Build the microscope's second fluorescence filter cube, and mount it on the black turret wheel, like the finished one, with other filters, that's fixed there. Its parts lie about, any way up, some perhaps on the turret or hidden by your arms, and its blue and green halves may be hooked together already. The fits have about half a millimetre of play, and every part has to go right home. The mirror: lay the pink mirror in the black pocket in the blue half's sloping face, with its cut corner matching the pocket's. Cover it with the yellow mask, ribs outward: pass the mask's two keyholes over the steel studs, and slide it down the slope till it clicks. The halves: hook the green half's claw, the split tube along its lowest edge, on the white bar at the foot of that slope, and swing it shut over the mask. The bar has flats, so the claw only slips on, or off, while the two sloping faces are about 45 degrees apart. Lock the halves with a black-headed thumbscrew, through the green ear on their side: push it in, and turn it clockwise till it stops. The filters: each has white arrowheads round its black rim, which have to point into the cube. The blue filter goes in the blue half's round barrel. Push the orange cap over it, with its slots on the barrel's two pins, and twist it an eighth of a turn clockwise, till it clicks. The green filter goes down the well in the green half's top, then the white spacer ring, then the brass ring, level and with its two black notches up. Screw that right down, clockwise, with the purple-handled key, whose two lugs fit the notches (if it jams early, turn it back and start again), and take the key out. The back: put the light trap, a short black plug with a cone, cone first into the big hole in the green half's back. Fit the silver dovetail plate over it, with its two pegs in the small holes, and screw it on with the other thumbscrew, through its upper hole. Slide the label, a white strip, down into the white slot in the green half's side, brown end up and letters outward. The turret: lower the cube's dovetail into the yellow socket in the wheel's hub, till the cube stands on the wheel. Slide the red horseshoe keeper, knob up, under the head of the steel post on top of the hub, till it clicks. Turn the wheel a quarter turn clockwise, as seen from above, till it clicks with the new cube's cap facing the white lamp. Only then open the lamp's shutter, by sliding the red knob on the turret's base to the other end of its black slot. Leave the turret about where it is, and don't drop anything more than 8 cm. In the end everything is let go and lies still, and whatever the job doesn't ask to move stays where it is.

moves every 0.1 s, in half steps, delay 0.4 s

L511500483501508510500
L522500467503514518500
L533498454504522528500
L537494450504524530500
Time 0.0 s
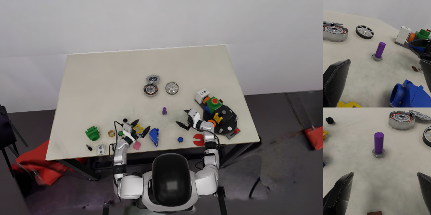C560 R527744381421527555557497582083e560726309 L477736366562501578574470441083e454734282

L537494450504526532500
L535494452504526530500
L522496469503518520500
L517500473503514518500
L515502475501512516500
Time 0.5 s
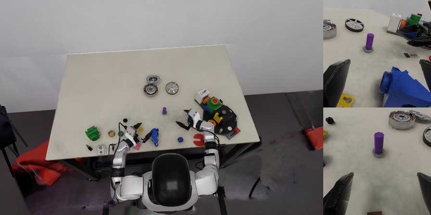C560 R527744381421527555557497582083e560726309 L483735357572511569570484430083e451733278

L515504473503514518500
L513502479501510514500
L507508486501506510500
L502514492500504506500
L500518494500504506500
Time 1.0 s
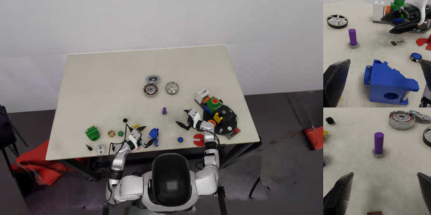C560 R527744381421527555557497582083e560726309 L487735351577519560562494422083e447731276

L498520496500502506500
L498520494500502506500
L498516496
L498510498
L496506500
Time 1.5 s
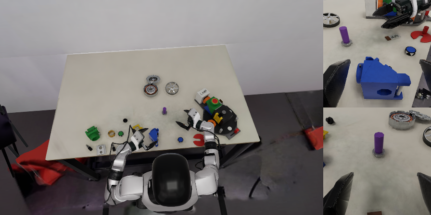C560 R527744381421527555557497582083e560726309 L490737348579524556558499419083e446730275

L496504500
L496504500
L496502500
L496502502
hold
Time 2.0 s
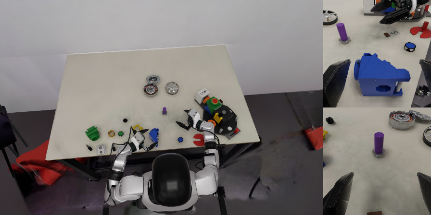C560 R527744381421527555557497582083e560726309 L490739348579525556558500418083e447730275

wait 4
L500514504
L502528506
L506542506
L508544504
L508540502
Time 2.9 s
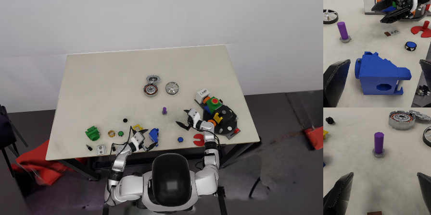C560 R527744381421527555557497582083e560726309 L489740348579526556558499419083e447731275

L506528502
L508522502
L508518500
L508518500
L508516500
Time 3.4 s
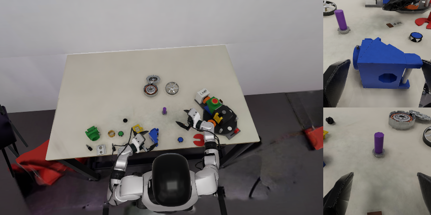C560 R527744381421527555557497582083e560726309 L489748349578526556558499419083e449732275

L508512500
L508512500
L508512500
L508510500
L508504498
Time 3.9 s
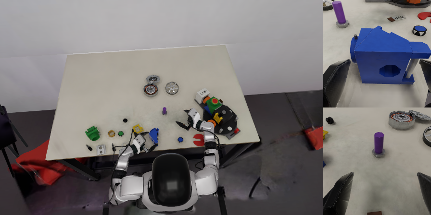C560 R527744381421527555557497582083e560726309 L489752350578526556559500419083e451733276

L508500498
L508498498502504498469
L506498498502504498469
L506498500502502498481
L504498500500500500486
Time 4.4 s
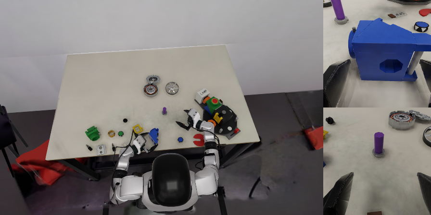C560 R527744381421527555557497582083e560726309 L490754350578526556559500419083e451733276

L504498500500500500486
L502498500500500500486
hold
hold
hold
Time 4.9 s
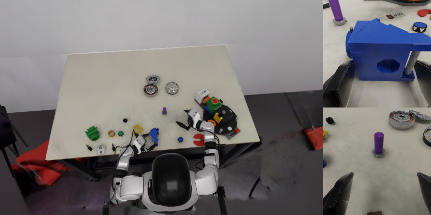C560 R527744381421527555557497582083e560726308 L490754350579526556558500418066e451733277

hold
R491490489487498509500 L500494500
R479482477475496519500 L500488500
R474464469467494526492 L500480500
R474452465464496528492 L498476500
R474448465462496528495 L500460508508502498490
R476448463462496528500 L501446514516506497490
R478458465462494528500 L505436520528510498490
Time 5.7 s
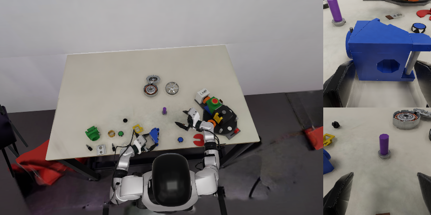C560 R524742378418527551555511582080e561727308 L491753349579526555557500418066e451733277

R478464467462494528500 L507432522534512496490
R480476469462494528500 L507456526538514496490
R478482471464494530500 L504484530538514496490
R480490471464494530500 L501502520526508497490
R480494471464494528500 L500506508512502501490
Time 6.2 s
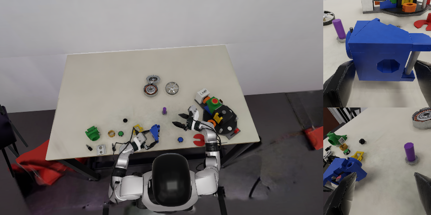C560 R519733371412523542548541577075e561727307 L492744351582520554553508416066e450733279

R480504471462496528500
R480512471460496528500
R480522471460494530500
R482528471462494528500
R477530473465494526500
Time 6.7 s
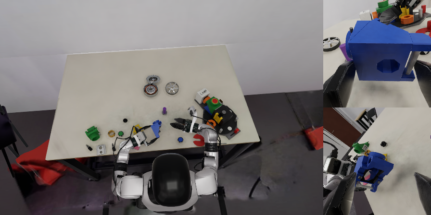C560 R514731364407513533532571563075e559728307 L493741355586509551548524415066e452733285

R475524479471494524500
R477520483475496521500
R485514487483498513500
R484508493489498509500
R484504497492498506500
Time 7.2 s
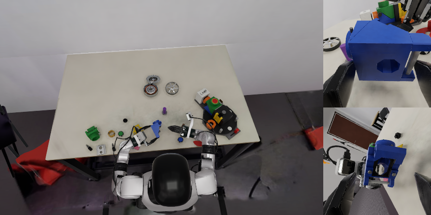C560 R509736359404503528515589542075e555731305 L493741355586509551548524415066e452733284

R482504499492498506500
R480502499494498506500
R480502499494498506500
R480502499494498506500
R488502499496498504500
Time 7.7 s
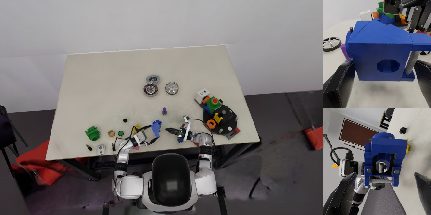C560 R506739357404499527509594534075e552732304 L493741355586509551548524416066e452733284

R494500500
R496500500
R496498500
R496498500
R496498498
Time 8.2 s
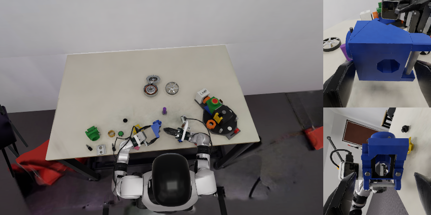C560 R503739357404497526506595531075e551732305 L493741355586509551548524416066e452733284

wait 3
R486498501498502504500
R476496505498504504500
R465494510
R469494514
R471496512
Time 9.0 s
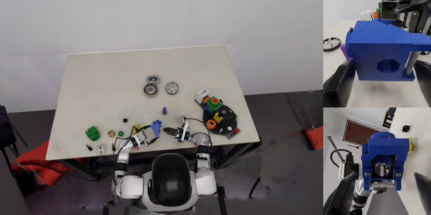C560 R502739357403497526505595530075e550732305 L493741355586508551548524416066e452733285

R481502509
R484504507
R486504507
R484502507
R486502507
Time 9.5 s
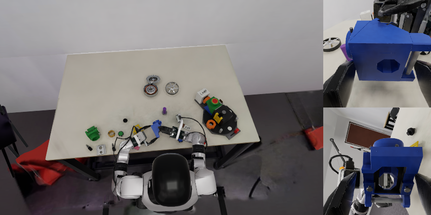C560 R495738359404495527503595530075e545732306 L493741355586508551548524416066e452733285

R486502505
R486504505
R488502503
R492504504
R496502502
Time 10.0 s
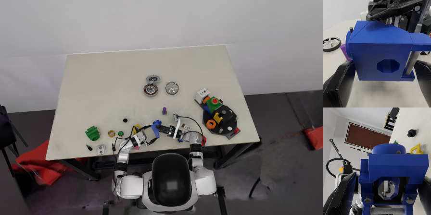C560 R492738360404495527504595530075e543731307 L493741356586508551548524416066e452733285

R498502502500500500474
R500502500500500500474
R498502500500500500485
R498500500500500500486
R500500500500500500486
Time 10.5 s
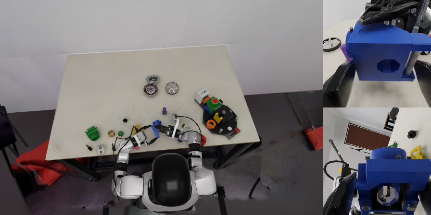C560 R491738361404496528504595530065e542731307 L493741355586508551548524416066e452733285

R500500500500500500486
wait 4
L500500500500500500514
L500500500500500500511
L500500500500500500508
L500502498
hold
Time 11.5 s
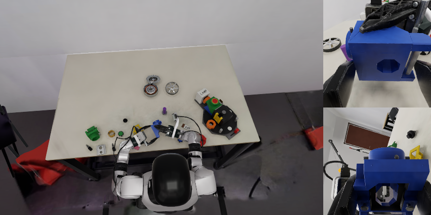C560 R491738361404496528505595530063e542731307 L493741356586508551548524416068e452733285

hold
hold
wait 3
L490500493
L483500489
L471498482
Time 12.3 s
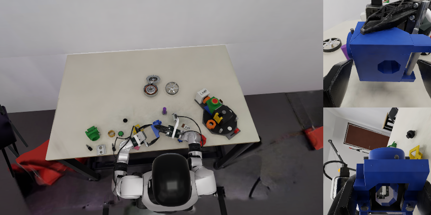C560 R491738361404496528504595529063e542731307 L493740356586508551548524416077e452733284

L465496480
L457484476496496500500
L451474475492492500500
R498504498513494489490 L447456479484482501473
R498506498523490477490 L447446485478474501473
R496504498532486470490 L455444490474468501484
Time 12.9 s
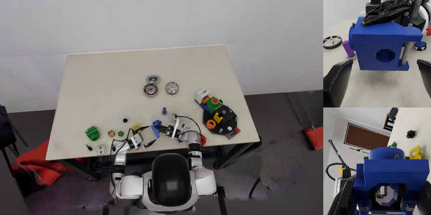C560 R491738361404496528504595529063e542731308 L487740352585509552549523416077e449732280

R492498498534484470490 L460450494472466502500
R492496498536484470490 L464466490470468504500
R492494498536484468490 L465480486468468506500
R492496498536484468490 L465498480466468508500
R494496500536484470490 L465510478465470512500
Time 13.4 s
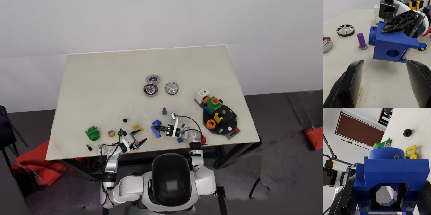C560 R490738360402506520514589543063e544729310 L477731348574519564563511423050e442726271

R496502500536484470490 L465528472465472514500
R498504500536484470490 L464538468465472516500
R498508500536484470490 L462554460465472518500
R500510502536484470490 L462562458467474520500
R502514502536484470490 L466574460467476522500
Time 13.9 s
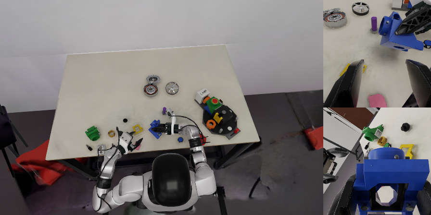C560 R488738359403523511525571566063e546726313 L471730344558539571578498438050e438721266

R504516502536484470490 L470578468469476522500e499492490
R504510504527490479490 L479560479477484517500e494490496
R506512504527488481490 L490552491483490511500
R508518504529486478490 L494548508487492509500
R512528505536484472490 L494538508490492507500
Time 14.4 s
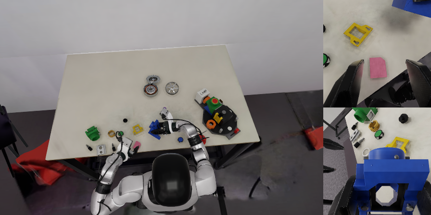C560 R488740358409540506527550582063e548724316 L465741336540560569588497452050e438720263

R512532503536484472490 L488526501492494506500
R510522507527488481490 L488514495494496504500
R510520507523490483490 L488508497
R510518509521492485490 L488508499
R512518509521492483490 L488506499e490486497
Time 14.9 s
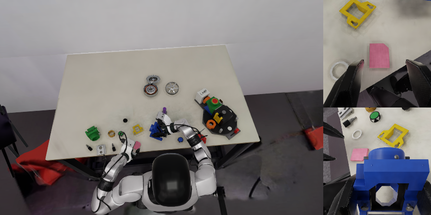C560 R489745356416554504523529593063e550722317 L465750336533569565590498457050e437720265

R509512511519494487490 L490506499e488486497
R509512511519492485490
R507510510523492485490
R507510510525490483490
R507506512521492487490
